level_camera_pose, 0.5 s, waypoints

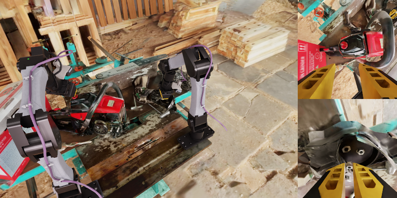R 88 795 928, -16 99 2, 27 6 -96, 12. L -355 542 663, 10 86 50, 98 -1 -19, 47. Camera 837, 0 66 75, 100 0 0
R522699482484599502527506404012 L411636416510586550598499481047

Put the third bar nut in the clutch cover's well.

R525696480488599502527505404000 L411636416511586550598499480046
